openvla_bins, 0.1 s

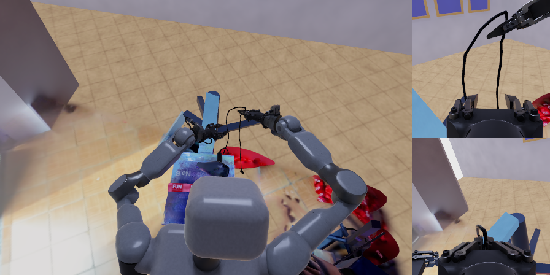R 173 -141 1290, -63 -30 71, 77 -29 56, 5. L 104 -49 1335, 73 -21 65, 59 67 -45, 52. Camera 1193, 0 -56 -83

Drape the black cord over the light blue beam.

128 128 128 128 128 128 0 128 128 128 128 128 128 149
